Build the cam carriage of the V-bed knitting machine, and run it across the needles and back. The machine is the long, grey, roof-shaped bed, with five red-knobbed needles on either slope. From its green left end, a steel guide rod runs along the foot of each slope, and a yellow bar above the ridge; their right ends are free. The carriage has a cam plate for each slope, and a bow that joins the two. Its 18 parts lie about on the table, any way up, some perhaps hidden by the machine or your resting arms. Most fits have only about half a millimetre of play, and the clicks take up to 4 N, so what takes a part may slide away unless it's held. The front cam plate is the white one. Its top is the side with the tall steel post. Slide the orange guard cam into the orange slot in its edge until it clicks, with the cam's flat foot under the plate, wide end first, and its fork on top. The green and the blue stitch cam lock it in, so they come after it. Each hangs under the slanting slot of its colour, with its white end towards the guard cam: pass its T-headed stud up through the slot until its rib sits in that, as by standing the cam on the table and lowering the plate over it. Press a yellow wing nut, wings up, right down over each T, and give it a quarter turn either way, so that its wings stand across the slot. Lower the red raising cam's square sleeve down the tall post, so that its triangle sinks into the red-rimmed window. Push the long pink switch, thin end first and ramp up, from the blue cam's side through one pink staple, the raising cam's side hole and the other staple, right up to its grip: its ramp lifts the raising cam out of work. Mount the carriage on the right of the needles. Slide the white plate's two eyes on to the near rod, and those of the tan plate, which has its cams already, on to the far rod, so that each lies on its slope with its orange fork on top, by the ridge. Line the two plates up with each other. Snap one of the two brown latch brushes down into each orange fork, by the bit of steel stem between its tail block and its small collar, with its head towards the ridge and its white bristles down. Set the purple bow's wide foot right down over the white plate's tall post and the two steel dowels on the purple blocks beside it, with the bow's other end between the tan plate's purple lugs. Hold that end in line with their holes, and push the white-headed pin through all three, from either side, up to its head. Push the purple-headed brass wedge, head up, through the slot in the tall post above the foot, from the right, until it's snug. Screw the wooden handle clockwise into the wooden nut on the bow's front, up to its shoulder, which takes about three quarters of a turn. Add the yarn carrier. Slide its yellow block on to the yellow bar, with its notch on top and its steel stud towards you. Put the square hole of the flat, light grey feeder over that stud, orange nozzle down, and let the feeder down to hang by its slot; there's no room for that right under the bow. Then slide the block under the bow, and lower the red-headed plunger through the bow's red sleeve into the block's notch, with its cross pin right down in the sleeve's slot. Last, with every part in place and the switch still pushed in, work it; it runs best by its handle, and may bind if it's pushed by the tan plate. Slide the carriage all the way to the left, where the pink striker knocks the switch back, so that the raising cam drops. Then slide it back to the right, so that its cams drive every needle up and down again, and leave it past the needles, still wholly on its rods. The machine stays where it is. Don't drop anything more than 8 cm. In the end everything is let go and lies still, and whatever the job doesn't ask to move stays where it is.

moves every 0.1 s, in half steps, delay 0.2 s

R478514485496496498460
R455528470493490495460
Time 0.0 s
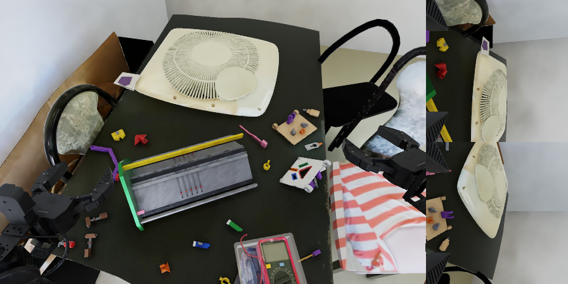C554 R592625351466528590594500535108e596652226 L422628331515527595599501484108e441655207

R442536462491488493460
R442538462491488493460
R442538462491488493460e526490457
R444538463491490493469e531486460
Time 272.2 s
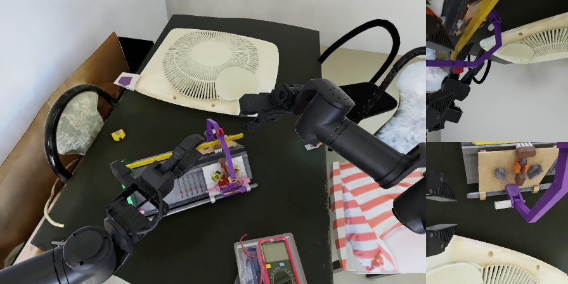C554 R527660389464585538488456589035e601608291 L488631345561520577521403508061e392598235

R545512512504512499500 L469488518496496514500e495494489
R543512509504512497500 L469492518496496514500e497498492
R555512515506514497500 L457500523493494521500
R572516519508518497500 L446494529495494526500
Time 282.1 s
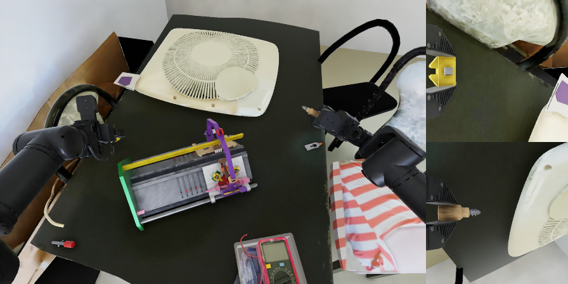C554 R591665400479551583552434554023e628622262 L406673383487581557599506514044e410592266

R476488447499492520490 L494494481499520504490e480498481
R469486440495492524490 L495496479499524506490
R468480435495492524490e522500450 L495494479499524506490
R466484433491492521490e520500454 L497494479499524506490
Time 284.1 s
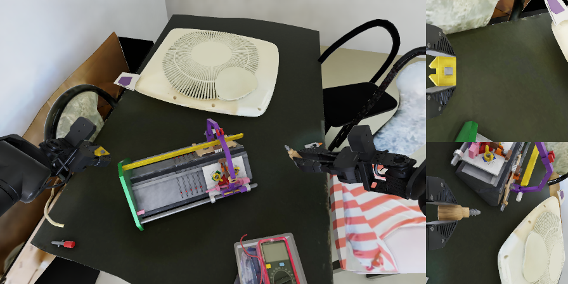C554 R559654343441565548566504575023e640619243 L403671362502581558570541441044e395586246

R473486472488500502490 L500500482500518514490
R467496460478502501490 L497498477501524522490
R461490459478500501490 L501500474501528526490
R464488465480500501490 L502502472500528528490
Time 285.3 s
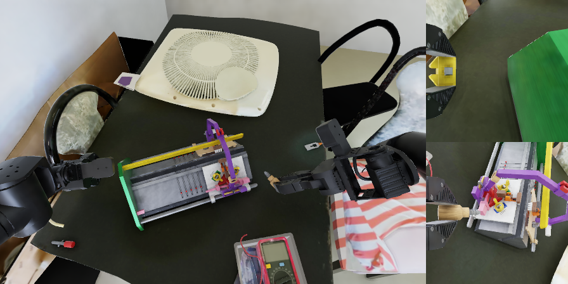C554 R540651321445581521572532562023e634613264 L401672348486580559499559419044e391583237

R462500465483508490490 L503508480495522528490
R458502466483510488490 L499508478492522529490
R452502466486510486490 L502506482494524531490
R452500466488512484490 L506508483494524530490
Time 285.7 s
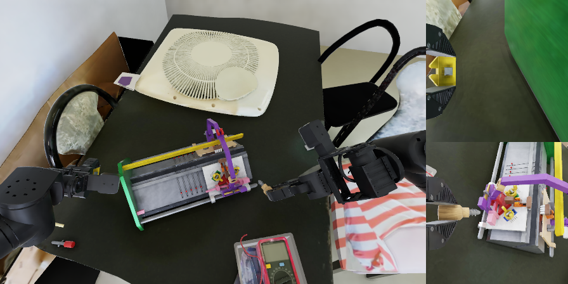C554 R535652315453587515578533553023e630611270 L400673345478578558477554419044e390584235

R451498470494512483490 L504510482492522529490
R455500476498512482490e458490545 L502508482490522531490
R460500483504510484490e462482542 L504508484490524531490
R471498490508510483490 L504510484490524531490
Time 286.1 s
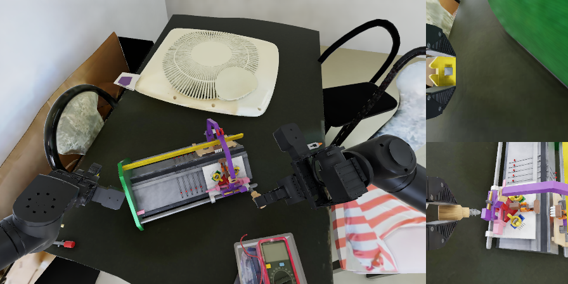C554 R525652310467593516587524542023e621612278 L399674341469575559450539423044e391583236

R472498495510508485490 L502510484488522531490
R472500495510506487490e469466538 L504510486488520531490
R478500499512508485490e476440543 L502510488488520531490e504504513
R485498506516506484490 L502512484488522531490e505506511
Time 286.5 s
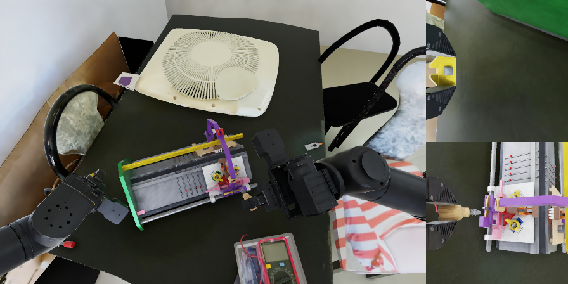C554 R520652310479595524592511537023e614607286 L399676339461571558432520430044e392582239

R487498504516504488490 L502518484491516523490
R490500503513504490490e478446528 L502522484492512517490
R494500503509502491490e481450524 L502520486492508513490
R494498503507502493490 L500516486495506509490
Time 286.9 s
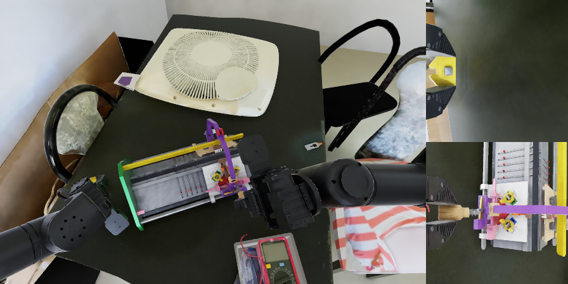C554 R518652311488593534594500534023e609598292 L399678336455568558423504436044e393583241

R496500501504502497490 L501512490497506506490
R494500503509502493490 L501512492
R493500507515504490490e465438524 L501510496
R489498509518504488490 L502508500
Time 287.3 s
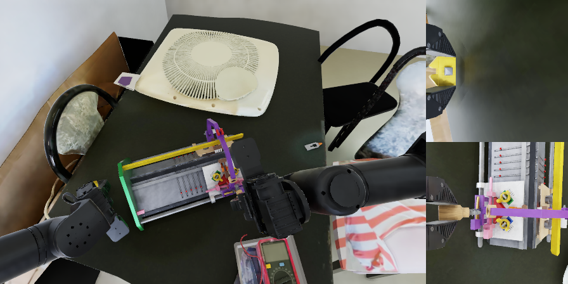C554 R517651312491592538595496532023e605592295 L399680335454567558421500438044e393583243

R495500505511502491490 L502504502
hold
Re498480502
Re500482502
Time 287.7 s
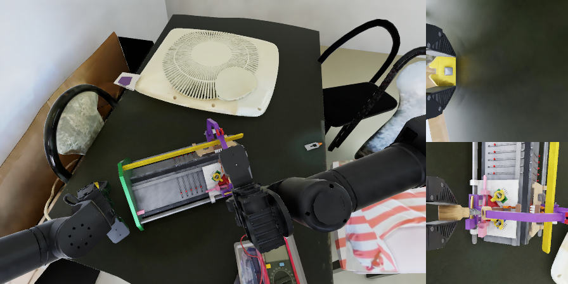C554 R516651313497589546595488529023e599583298 L399681334455567558421500439044e393583243

hold
hold
hold
hold
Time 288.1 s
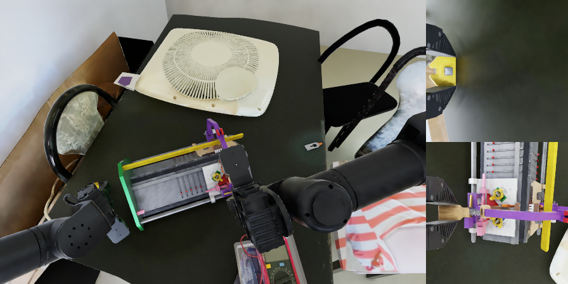C554 R515651313497589546595488530023e599580298 L399682335455567558421500439044e393584243

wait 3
R498500502 L500502500
R497500506502498502490 L500506500
R499500508e498466502 L500506500
R501500508e494454501 L500504498
R502496512 L500504498
R501498510
R501500506e494476501 L500502498498500500514
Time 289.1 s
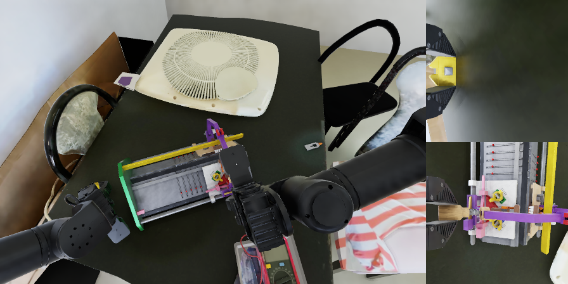C554 R515651314496589546595489530023e598576298 L399682335455567559421500439044e394584243

Re494478501 L500502498498500500514
R501498504 L500504498498500502513
L500502498500500502506
hold
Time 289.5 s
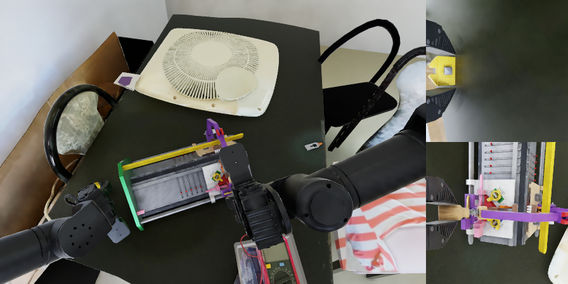C554 R515651315496588546595488530023e598573298 L399682335455567558421500439054e394584243

hold
hold
hold
hold
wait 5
